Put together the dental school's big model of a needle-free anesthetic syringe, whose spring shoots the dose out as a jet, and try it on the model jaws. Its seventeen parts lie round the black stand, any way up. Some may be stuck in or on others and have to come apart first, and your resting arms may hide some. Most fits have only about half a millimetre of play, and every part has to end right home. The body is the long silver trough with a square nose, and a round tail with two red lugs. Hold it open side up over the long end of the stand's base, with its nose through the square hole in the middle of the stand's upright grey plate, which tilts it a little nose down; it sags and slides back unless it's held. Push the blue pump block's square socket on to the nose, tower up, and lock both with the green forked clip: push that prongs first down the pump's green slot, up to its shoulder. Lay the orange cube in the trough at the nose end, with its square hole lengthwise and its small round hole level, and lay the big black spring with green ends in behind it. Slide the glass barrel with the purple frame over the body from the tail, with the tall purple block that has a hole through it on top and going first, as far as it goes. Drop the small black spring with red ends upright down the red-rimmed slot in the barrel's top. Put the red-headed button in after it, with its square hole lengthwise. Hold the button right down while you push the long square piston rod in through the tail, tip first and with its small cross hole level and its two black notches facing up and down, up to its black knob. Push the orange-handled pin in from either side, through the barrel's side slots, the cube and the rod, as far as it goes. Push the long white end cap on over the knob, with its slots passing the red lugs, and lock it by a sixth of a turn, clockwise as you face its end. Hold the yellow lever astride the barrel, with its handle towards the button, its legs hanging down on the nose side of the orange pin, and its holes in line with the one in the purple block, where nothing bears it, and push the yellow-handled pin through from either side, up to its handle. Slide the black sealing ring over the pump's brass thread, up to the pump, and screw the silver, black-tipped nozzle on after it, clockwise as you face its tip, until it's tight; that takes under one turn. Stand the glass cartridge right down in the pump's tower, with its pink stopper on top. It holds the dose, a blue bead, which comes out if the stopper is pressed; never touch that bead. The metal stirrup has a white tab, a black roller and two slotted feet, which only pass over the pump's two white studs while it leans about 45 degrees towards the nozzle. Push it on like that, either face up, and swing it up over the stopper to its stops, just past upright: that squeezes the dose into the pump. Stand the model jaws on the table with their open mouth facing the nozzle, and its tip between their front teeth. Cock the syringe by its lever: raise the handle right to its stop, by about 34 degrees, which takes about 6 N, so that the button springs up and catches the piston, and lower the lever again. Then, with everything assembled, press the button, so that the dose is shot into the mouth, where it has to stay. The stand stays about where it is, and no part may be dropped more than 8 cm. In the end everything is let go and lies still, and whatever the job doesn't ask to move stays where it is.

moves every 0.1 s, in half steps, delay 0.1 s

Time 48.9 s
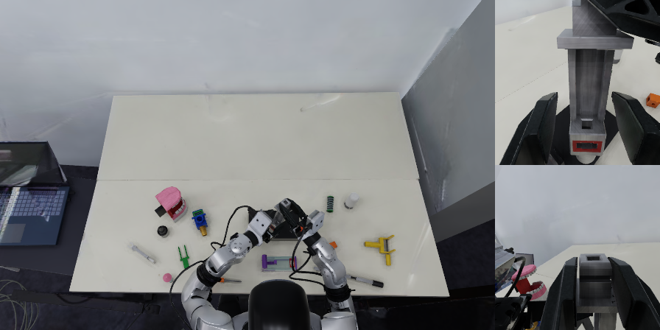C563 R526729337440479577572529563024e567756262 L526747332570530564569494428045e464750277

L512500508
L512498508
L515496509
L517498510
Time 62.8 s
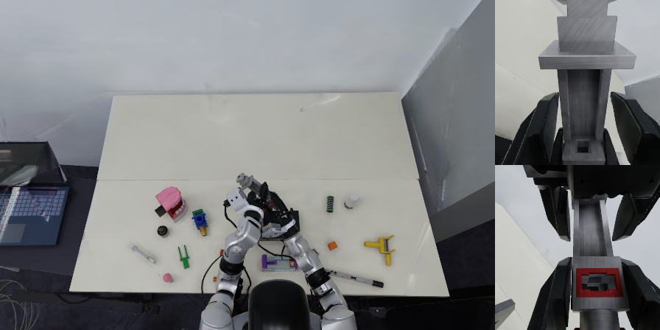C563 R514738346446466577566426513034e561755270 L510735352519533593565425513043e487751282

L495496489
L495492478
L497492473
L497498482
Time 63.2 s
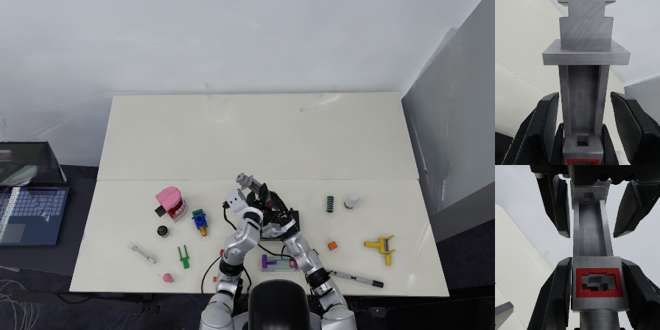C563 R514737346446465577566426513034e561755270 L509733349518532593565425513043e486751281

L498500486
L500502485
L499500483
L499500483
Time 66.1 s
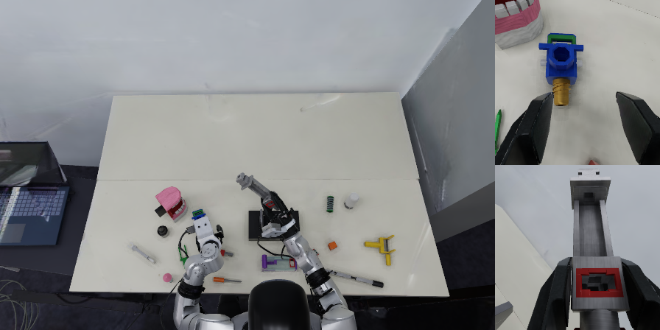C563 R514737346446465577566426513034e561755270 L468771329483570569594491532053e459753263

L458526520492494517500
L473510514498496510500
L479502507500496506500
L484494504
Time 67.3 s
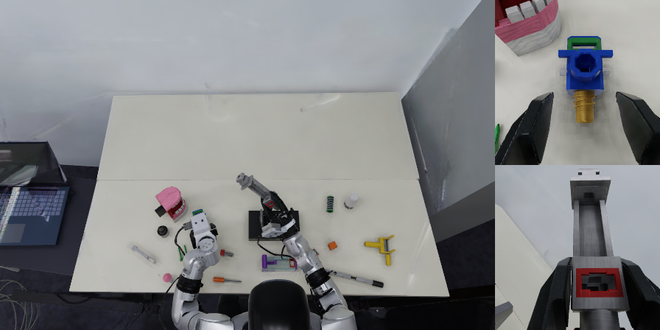C563 R514737346446465577566426513034e561755270 L463774331476571566594499535053e458752265

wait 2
L497514508
L495524515
L495524515
L497522514
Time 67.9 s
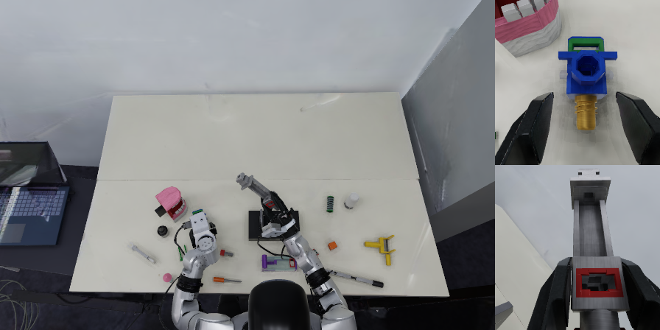C563 R514737346446465577566426513034e561755270 L462777333476571566594499535053e458752265

L498522512
L498520512
L499514509
L501512508
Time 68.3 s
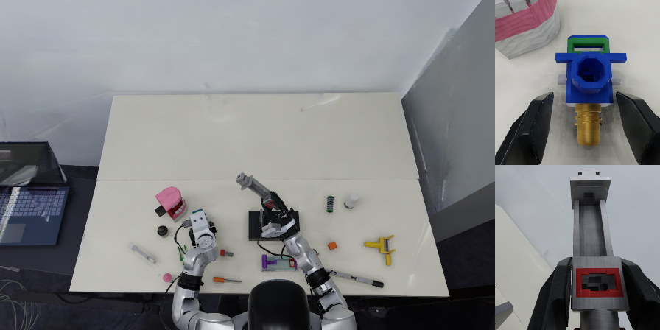C563 R514737346446465577566426513034e561755270 L461780335476571566594499535053e458752265

L501512508
L499514509
L501514508
L502510506
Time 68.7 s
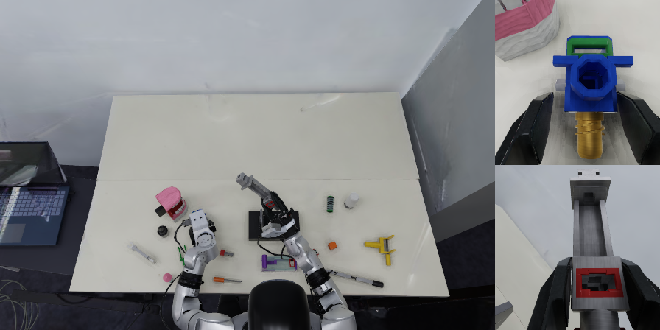C563 R514737346446465577566426513034e561755270 L460782336476571566594499535053e458752266

L503504503
L505502502
L505502502
L505502502
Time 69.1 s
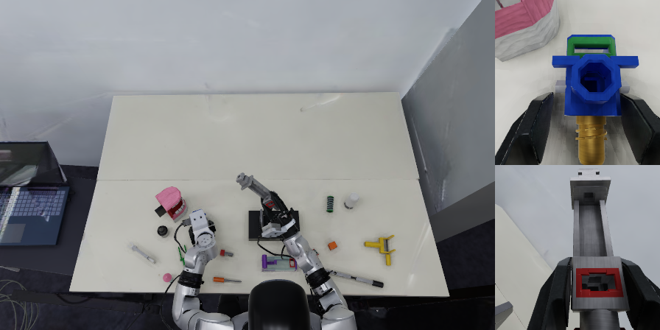C563 R514737346446465577566426513034e561755270 L460783337476571566594499535053e458752266

L506500500
hold
hold
L502500499500500500460
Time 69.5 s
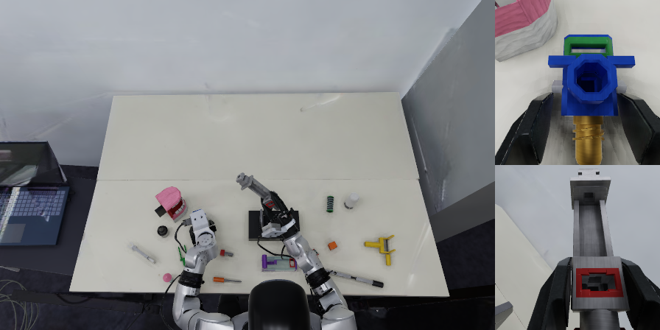C563 R514737346446465577566426513034e561755270 L461783337476571566594499535053e458752266

L502500499500500500460
L502500499500500500460
L500502500500500500465
L500500500500500500465
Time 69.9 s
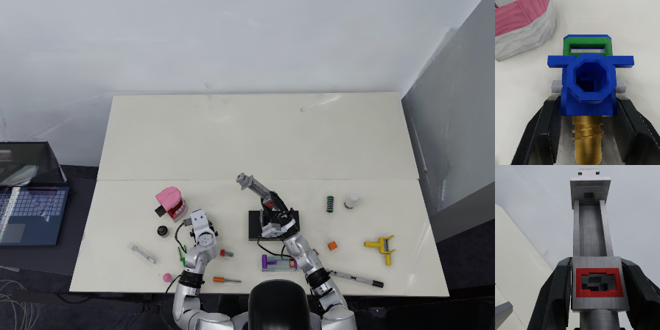C563 R514737346446465577566426513034e561755270 L461783337477571566594499535036e458752266

L500500500500500500465
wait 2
L500490500
L498480501
L498470501
L494462502
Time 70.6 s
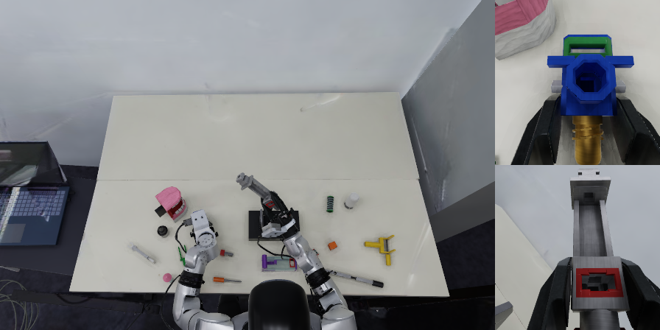C563 R514737346446465577566426513034e561755270 L461781336477572565594499534036e458752267

L493470503
L495482504
L495488504
L495490504
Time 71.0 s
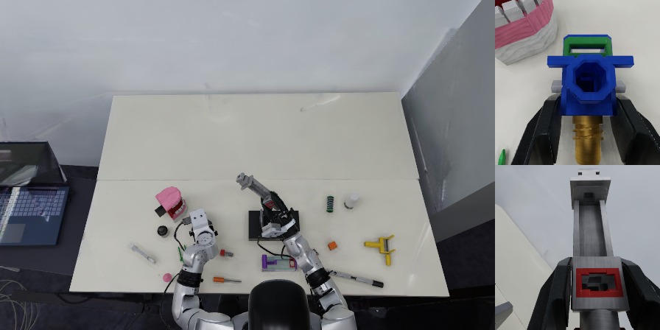C563 R514737346446465577566426513034e561755270 L461779336477572566594499534036e458751267

L495490504
L495490504
L497492503
L499496503
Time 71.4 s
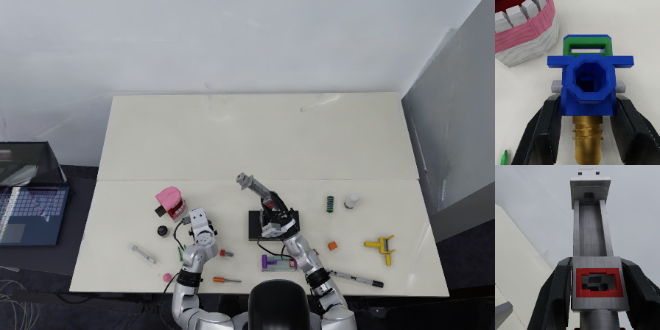C563 R514737346446465577566426513034e561755270 L461778337477571566594499534036e458751267

hold
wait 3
R515504500490494498490
R530510498482490494490
R552518493467484494490
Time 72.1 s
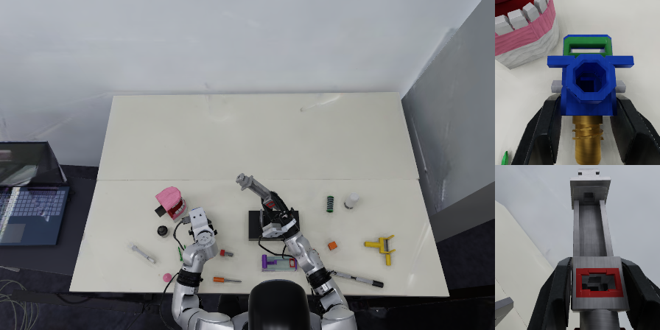C563 R516738346443470576563424517034e564755270 L461778337477571566594499534036e458751268

R563526491456480493490
R573532487444474491490
R575536481435468490490
R573540478428462489490
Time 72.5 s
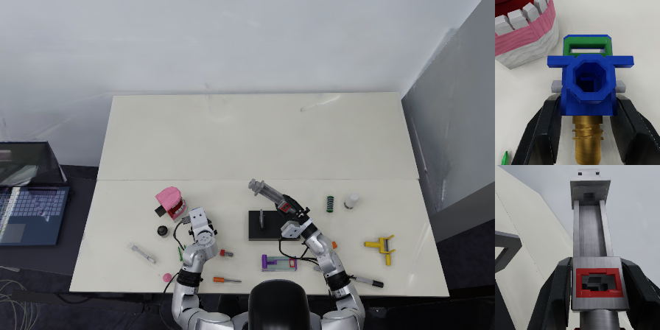C563 R528745344430500572551429549034e575751268 L461778337477571566594499534036e458751268

R572538476425462488490
R565536475428464489490
R563536474430466488490
R555534477434468487490
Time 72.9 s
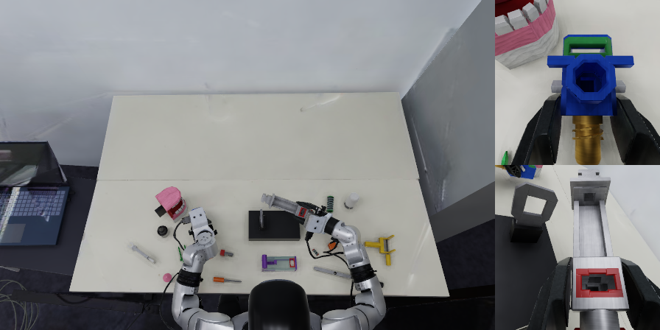C563 R538753339418534546527454584034e583742272 L461778337477571566594499534036e458751268

R553534477435470486490
R536534476440472486490
R526530478444476485490
R505522485453482487490
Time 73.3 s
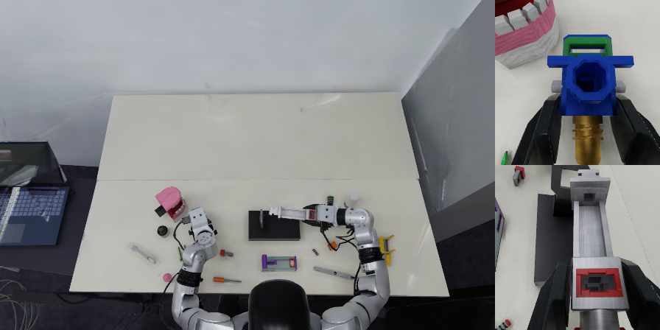C563 R544757336417553514506483598034e583735281 L461778337477571566594499534036e458751268

R489518489461486490490
R482516493474494494490
R481508497486498497490e495484513
R493502499493502499490e506486504
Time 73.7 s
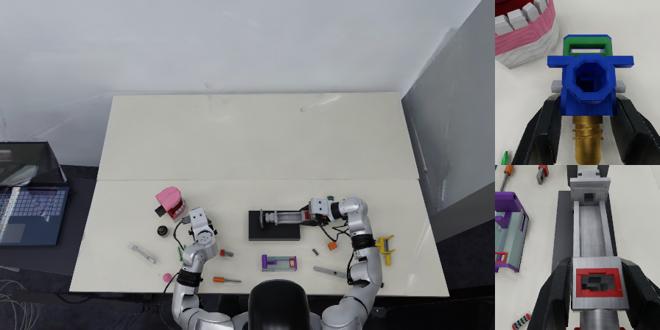C563 R540761334419559499498499600034e579732287 L461778337477571566594499534036e458751268

R496496500
R500492500
R503490503
R504490505
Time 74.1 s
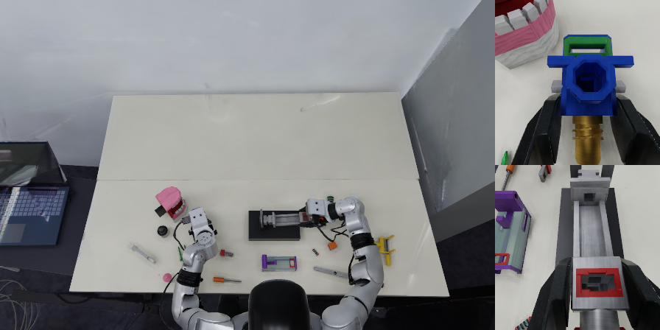C563 R539761334420560498498500600034e580731288 L461778337477571566594499534036e458751268

R504490505
R504492505
R503494501
R503494501
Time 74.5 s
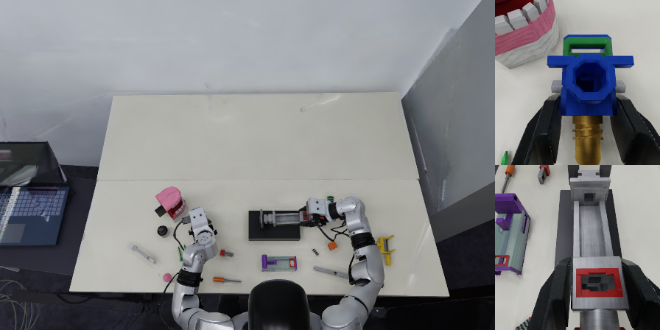C563 R540760335419559499499500600034e580730288 L461778337477571566594499534036e458751268

hold
hold
hold
hold
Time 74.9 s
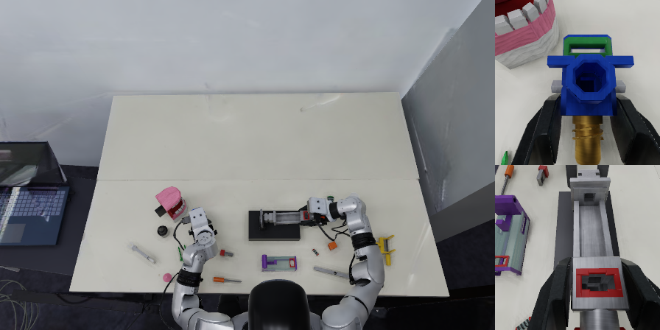C563 R540760335419558500499500600034e580730288 L461778337477571566594499534036e458751268

R496500500
R493500499
R491502499
R491502499
R492504501
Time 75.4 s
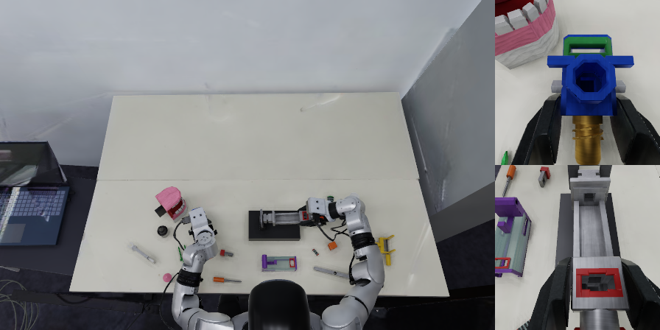C563 R539759334419558499499500600034e580730288 L461778337477571566594499534036e458751268

R491504499
R491504499e503490503
R488504498e505488502
R486504497
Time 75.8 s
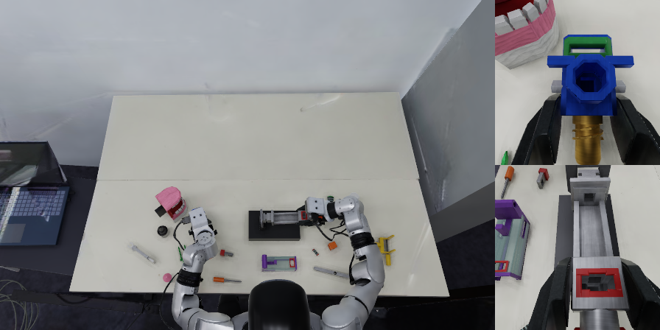C563 R538759335419559500500500600034e580730288 L461778337477571566594499534036e458751268

R481506497
R485504500
R487504499
R489504500
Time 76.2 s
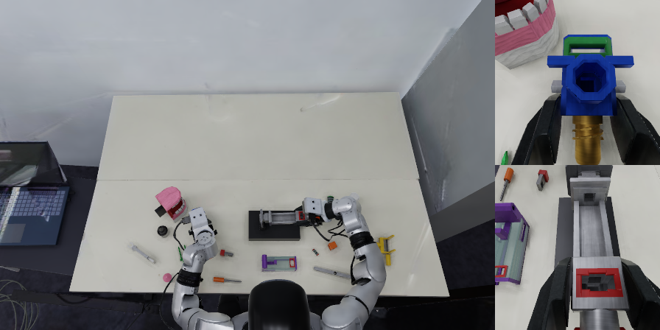C563 R536760334419558500500500600034e580729288 L461778337477571566594499534036e458751268

R491504499
R491504499
R491504499
R488504498
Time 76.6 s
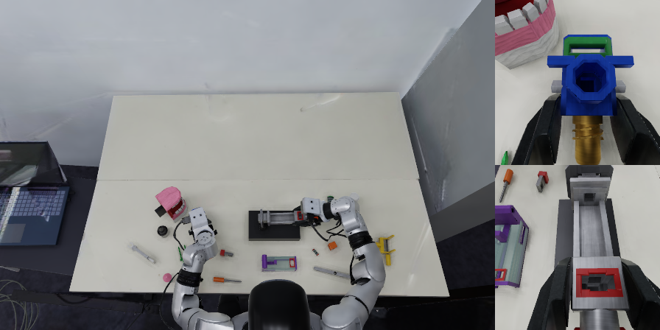C563 R535760334419558499499500600034e580729288 L461778337477571566594499534036e458751268

R487504499e500490504
R483504501e500490504
R482506499
R484506498
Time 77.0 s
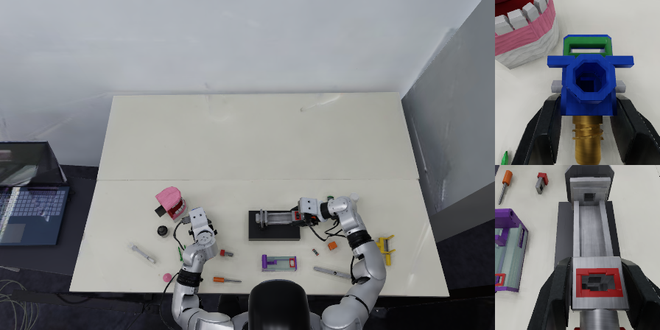C563 R533760335419558500500500600034e580728289 L461778337477571566594499534036e458751268

R484504498
R488504498
R493504499
R496504500
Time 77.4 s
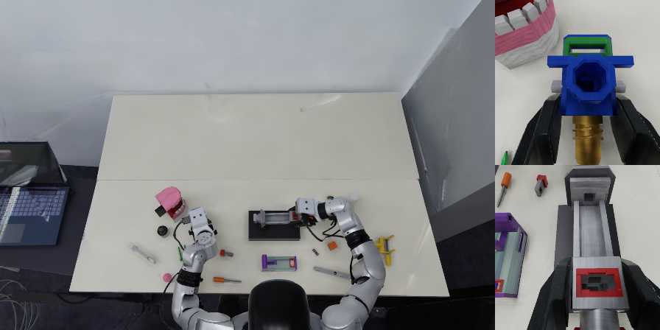C563 R531760334419558500500500600034e580728289 L461778337477571566594499534036e458751268

R496504500
R497502499
R497502499
R497502499
hold
R500500500
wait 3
L508496499500510500490
L517494499500522500490
L530488498502542499490
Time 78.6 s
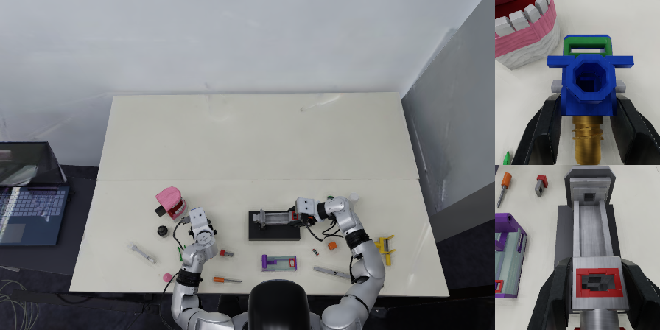C563 R531760334419558499499500600034e579728289 L461777337479571567595499531036e456750267

L538488497501554497490
L541488494501568497490
L544488492503578497490
L540488492504580498490
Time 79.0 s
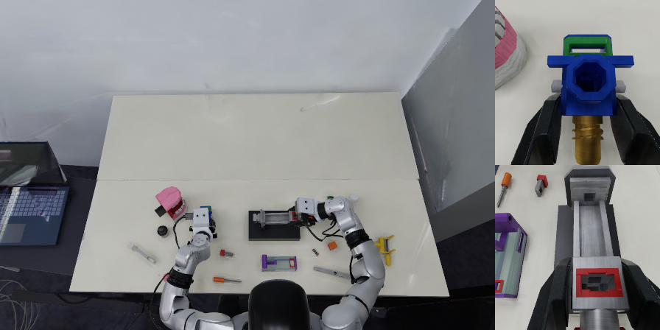C563 R531760334419558499499500600034e579728289 L467774337507570571600498492036e449743266

L539488494503580497490
L537488495503582497490
L533486497506584498490
L534488494506588498490
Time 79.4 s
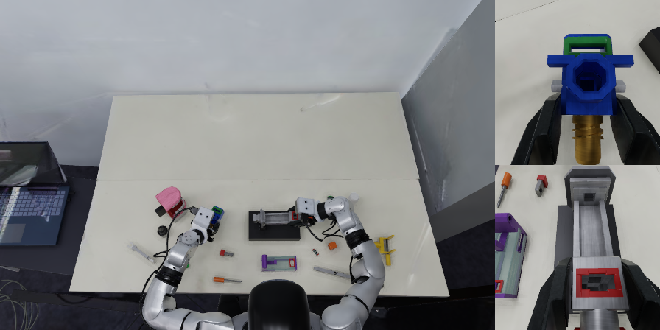C563 R531760334419558499499500600034e579728289 L475771336544567560583495445036e444735268

L535488492506588498490
L535488492504586500490
L537490489504582500490
L542490491504574500490
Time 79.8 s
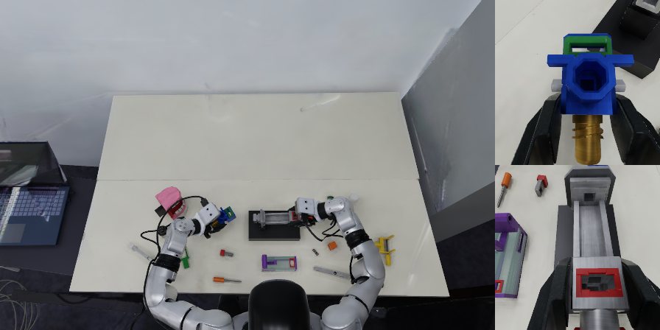C563 R531760334419558499499500600034e579728289 L483767335571564531542497409036e447731275

L540494492503564501490
L536494493503552501490
L533496495502542499490
L527496497500526500490
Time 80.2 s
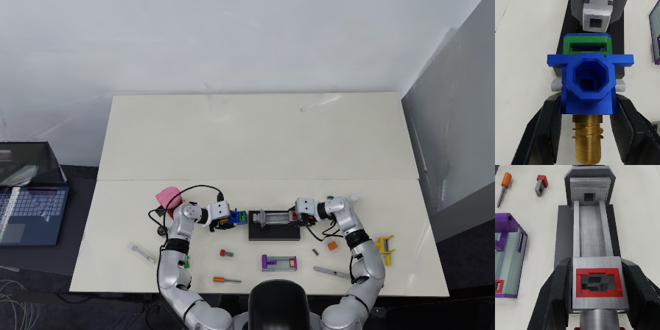C563 R531760334419558499499500600034e579728289 L491766334577563505507499400036e453731284

L526496500500512500490
L513496501
L510494502
L506494504
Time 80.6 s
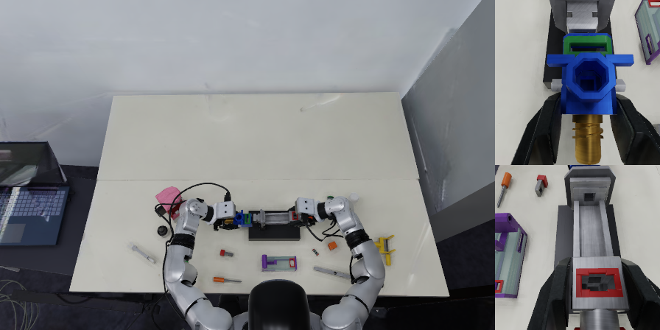C563 R531760334419558499499500600034e579728289 L494766333577564500501498400036e456731287

L506494504
L504492505
L504492505
L504494505
L503496503
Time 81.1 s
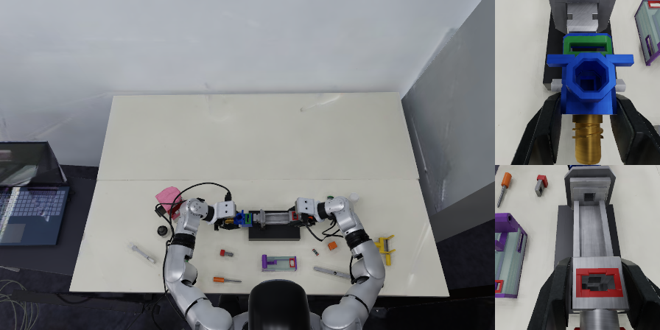C563 R531760334419558499499500600034e579728289 L495766333577564499501498400036e456731287

L502496504
hold
hold
hold
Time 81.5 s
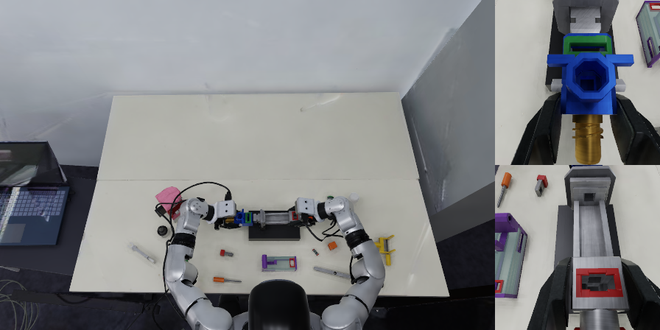C563 R531760334419558499499500600034e579728289 L495765334577563500501499400036e456731287

hold
L502498499
L503498501
hold
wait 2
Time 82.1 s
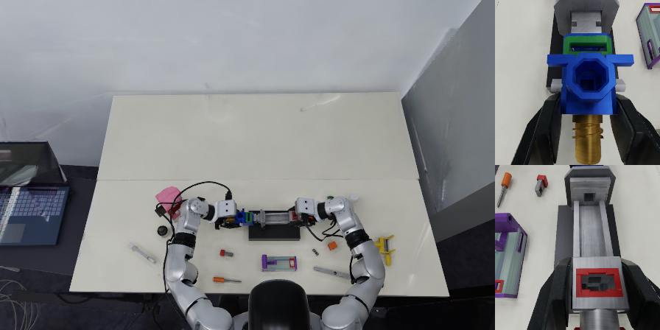C563 R531760334419558499499500600034e579728289 L495765334578563500501499400036e456731287

hold
L502500499
L504500500
L506500500
L506500500
L509500501
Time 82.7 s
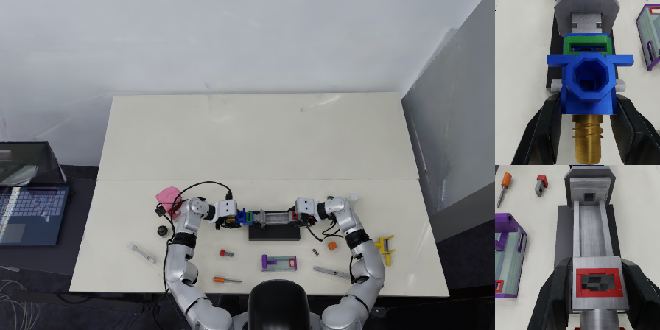C563 R531760334419558499499500600034e579728289 L496765334578563500501499400036e457731288

L509500501
L513500499
L515498500
L514498498
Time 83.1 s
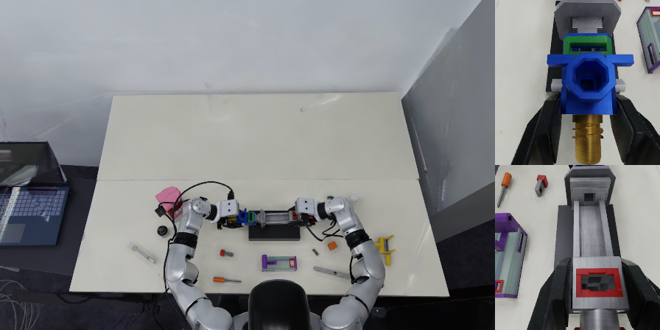C563 R531760334419558499499500600034e579728289 L498765334578563500502498400036e457731288

L511498500
L508498499e497488503
L508500499e497488503
L510500498
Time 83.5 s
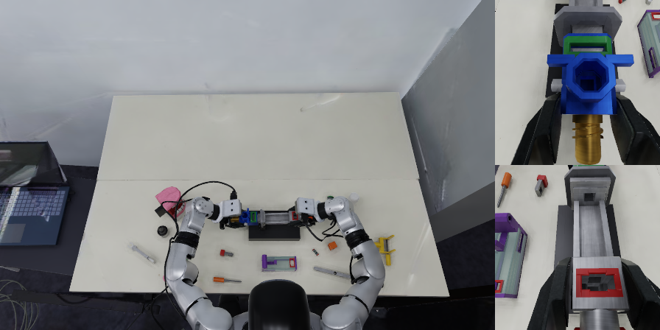C563 R531760334419558499499500600034e579728289 L499765334577563500502498400036e457730288

L508500499
L506500500
L509498501
L511498500
